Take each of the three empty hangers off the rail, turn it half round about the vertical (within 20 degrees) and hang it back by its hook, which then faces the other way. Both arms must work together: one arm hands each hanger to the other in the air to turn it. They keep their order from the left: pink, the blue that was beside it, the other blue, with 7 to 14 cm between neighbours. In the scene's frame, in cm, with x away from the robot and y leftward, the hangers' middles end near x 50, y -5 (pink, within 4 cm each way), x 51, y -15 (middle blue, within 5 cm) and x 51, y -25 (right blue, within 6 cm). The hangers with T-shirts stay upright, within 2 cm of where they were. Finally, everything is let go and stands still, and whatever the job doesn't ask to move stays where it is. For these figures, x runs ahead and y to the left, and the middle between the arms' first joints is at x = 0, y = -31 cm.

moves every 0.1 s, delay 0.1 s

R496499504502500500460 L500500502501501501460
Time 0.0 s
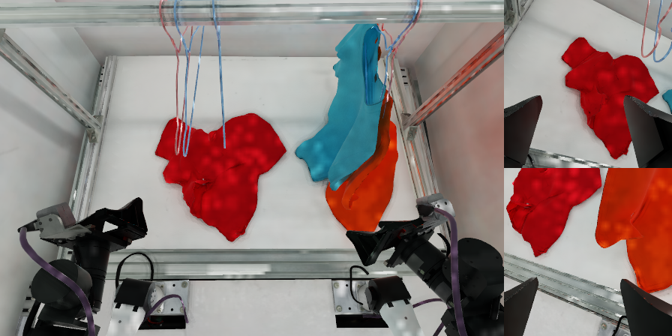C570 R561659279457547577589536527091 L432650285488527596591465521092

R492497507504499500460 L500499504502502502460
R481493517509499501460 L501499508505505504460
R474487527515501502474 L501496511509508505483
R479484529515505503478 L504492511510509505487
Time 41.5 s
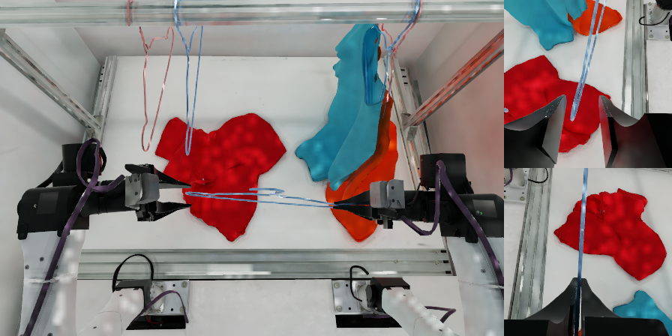C570 R541652286405531510505483598004 L468647289594528517515507401036

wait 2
L506505501500503501500
L512509502500506501500
L518514503500510501500
L517517507500510501500
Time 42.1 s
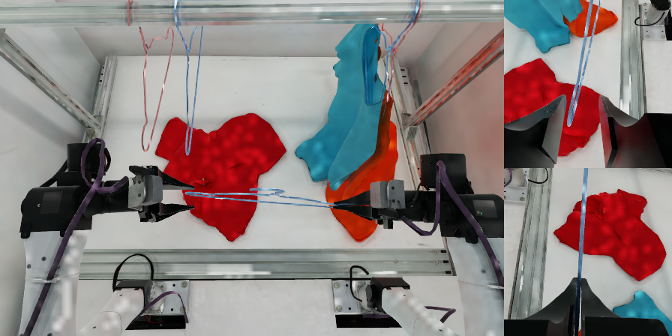C570 R541652287405531510505483598004 L470647288595528513511508401036

L515519509499508502500
R501502500 L510516508500505502500
R501502500 L508514507502505501500
R501502500 L506514506502504501500
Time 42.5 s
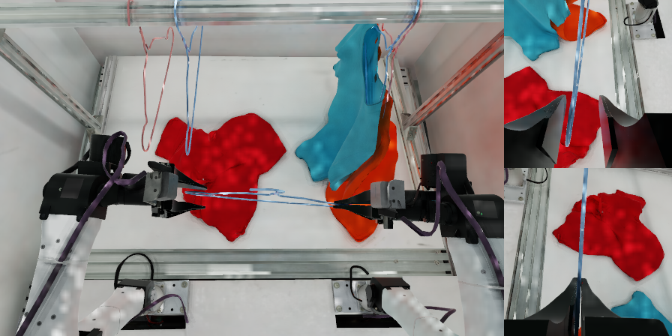C570 R541652287405531510505482598004 L475650289596528503501507400036

R501502500 L507515507501504502500
R501502500 L507515506501504502500
R501502500 L507514505501504502500
R500502499 L507514506501504502500
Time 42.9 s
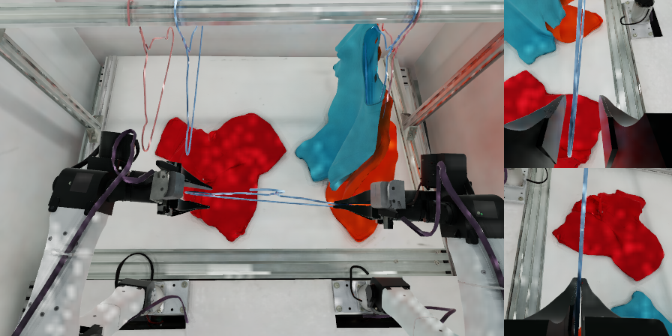C570 R541652287405531510505482598004 L477651289596529499497506400036

L504513506501503501500
R500502499 L502511506
R501502500 L500509505
R501502500 L500507504
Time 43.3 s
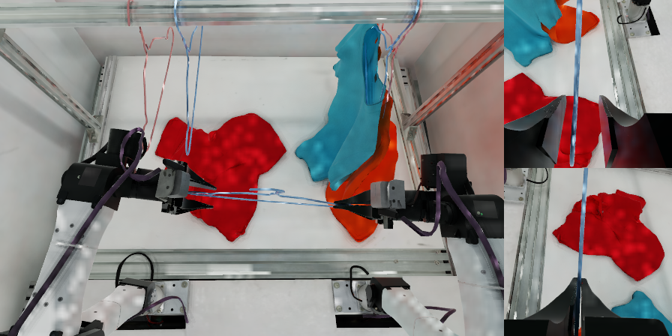C570 R541652287405531510505482598004 L479653290596529496494506400036

L499507504
L499507504
L499507503
L499507503
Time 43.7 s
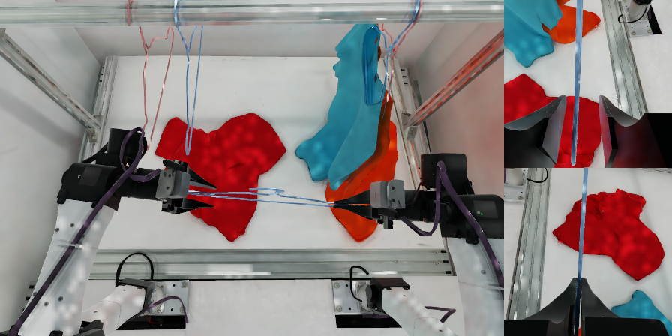C570 R542652287406531511505482598004 L479653290596529496494507400036

L499505502
L499502501
hold
hold
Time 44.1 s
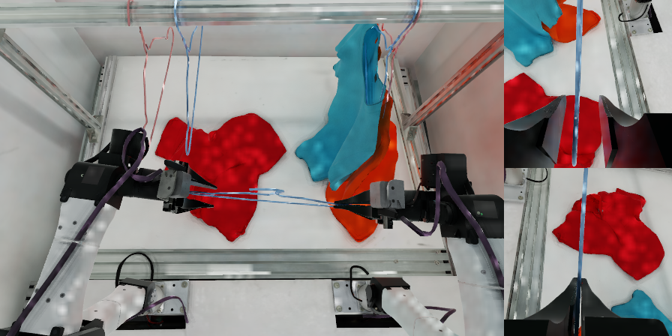C570 R542652287406532511505482598004 L479655291596529496493507400036

hold
L500500500500500501464
L500500500500500501464
L500500500500500501476
hold
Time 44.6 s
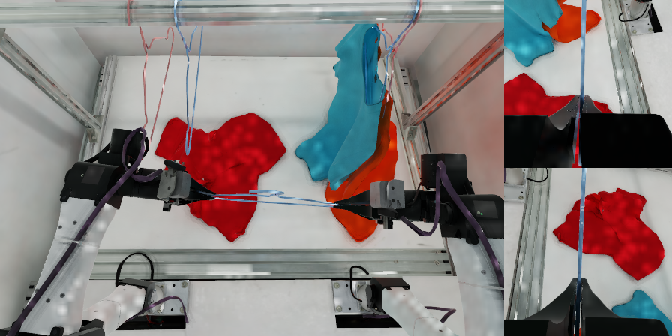C570 R542652287406532511505483598004 L479655291596529496493507400004

hold
hold
R500500500500500500538
R500500500500500500538
R500500500500500500533
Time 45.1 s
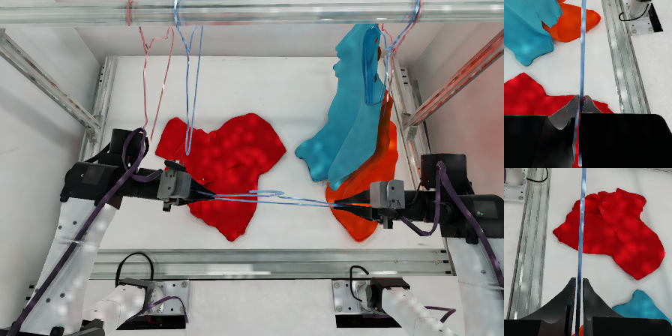C570 R542652287406532511505483598023 L479655291595530496494507400004

hold
L500497499
L501497500
L501497500
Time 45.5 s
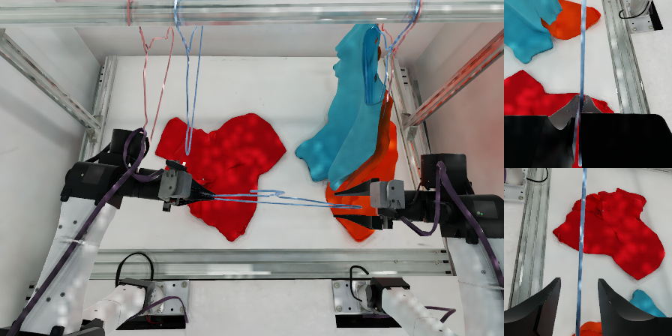C570 R542652287406532511505483598041 L479655291595531496494506400004

R505494502500504501500 L495500501502499499497
R511489504501507502500 L489503501503497500497
R518479506502512503500 L481507502504495500497
R524471508503516504500 L475510502505493501497
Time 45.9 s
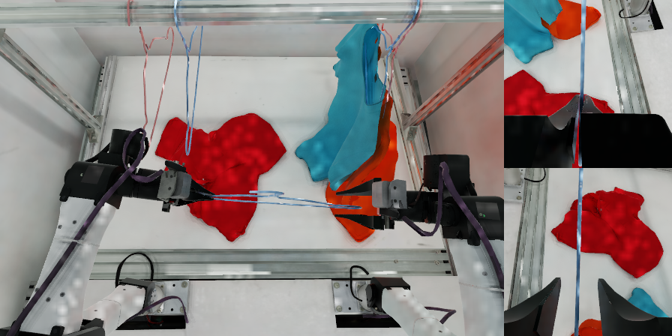C570 R544652288406532516511483598041 L477656291595531498495508400004

R517469506505517504500 L473503501503487502497
R509470504506517505500 L476496498500481503497
R499475502506516505500 L481488499498477504497
R498482507504517505500 L485485504496473504497
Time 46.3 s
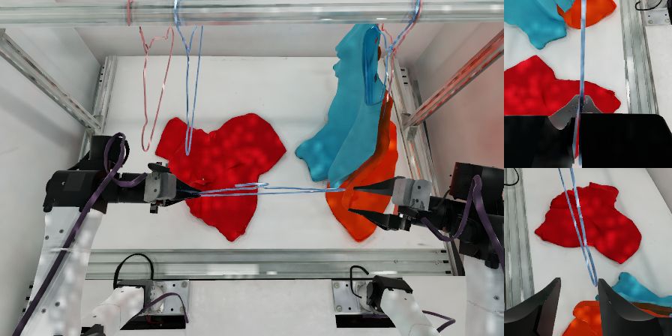C570 R549645288410527533528478593041 L470654291594533512509512401004

R496487515502518506500 L489489512493471503497
R495487521502519506500 L491496520490468503497
R493488524503521507500 L496501524489467502497
R492484524505523508500 L501501527491466502497
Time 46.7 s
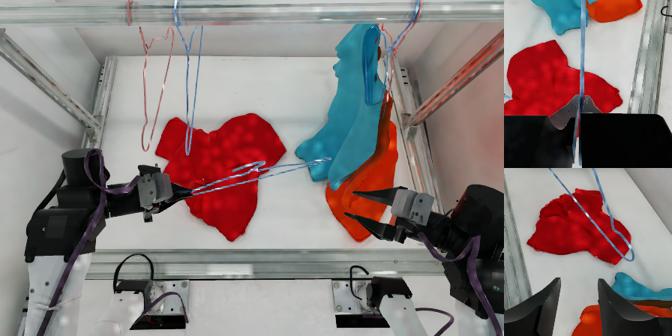C570 R546644287413524543538479590041 L468650292588537531530508405004

R492482526507524509500 L505501528493465501497
R493481528508525511500 L506500532494464500497
R494482531509526513500 L507501535496462499497
R495481531509526514500 L508502538497461498497
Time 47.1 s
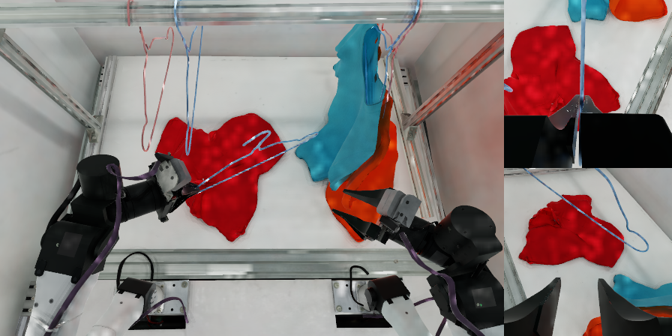C570 R541644289418519554551480584041 L472651295576544547552501415004

R496479530510526516487 L510503540498460497497
R497476530511526517487 L510502542500459497497
R498475528512526518489 L512502544501458496497
R499473527512525519500 L512500544503458495497
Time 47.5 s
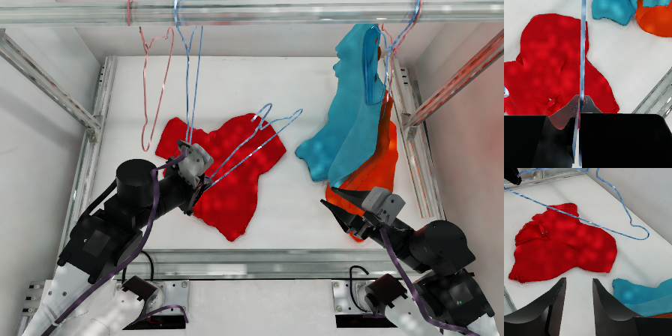C570 R536647293427511567565483574028 L480655302557551564575498434004

R499471525513525520500 L513497545505458494497
R500470523513525521500 L514491547507458493497
R498471520512524521500 L515485552510458492497
R498473518511524521500 L516480555513458491497
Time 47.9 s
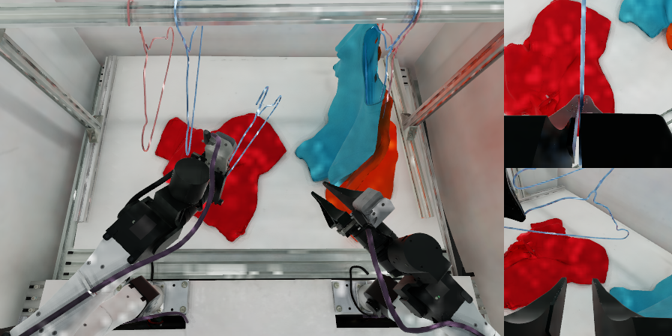C570 R533646296435500576575486564028 L486662309537556574590498456004

R500473516509522520500 L512480558514462490497
R502474513509521519500 L509480559515466490497
R505473510508519519500 L506480559516470490497
R506474507507516517500 L503478559517476491497
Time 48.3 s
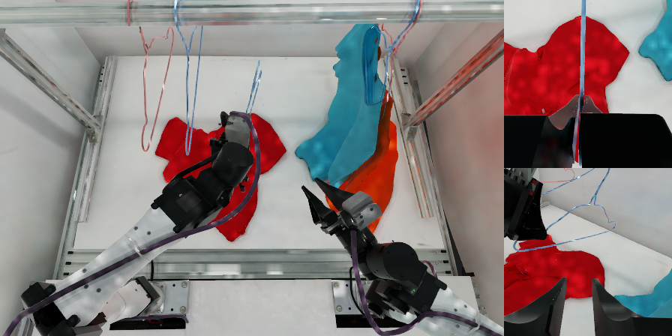C570 R529645298448489585585491552028 L494664324513553584599500485004

R507477506506513514500 L500477559517481492497
R508479505505512512500 L498477560517484492497
R508483505504509509500 L494475548515487493497
R506486504504507507500 L494474547515490494497
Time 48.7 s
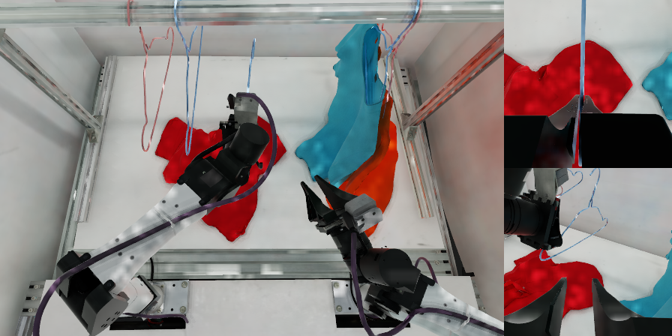C570 R529642299455483588589497545028 L496665339505546588600497496004

R506488504503506505500 L494473547515493495497
R506489503503505505500 L494472552515494495497
R505490502503504504500 L494462548515494496497
R503491501503503504500 L496451539514496496497
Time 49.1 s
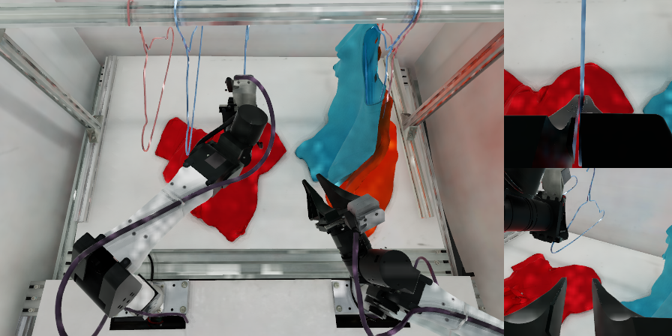C570 R531641300459481589591499542028 L495663350501541591600496500004

R502493501502502503500 L498446528513498496497
R500497500 L497439518512498496497
L493443511509497498497
L492452508506497500497
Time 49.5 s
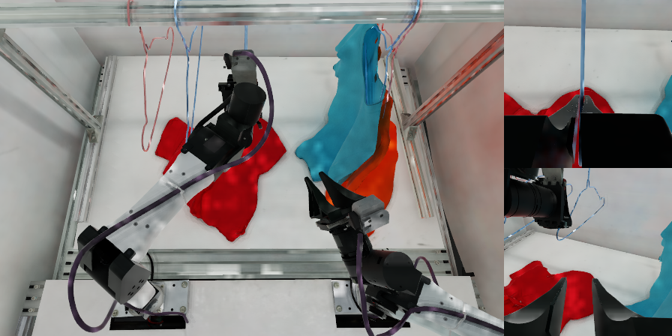C570 R531639300462478590592501540028 L497647356503532595600492499004

L491453505504497501497
L491455503503497501497
L491459503503496502497
L490464490502496502497
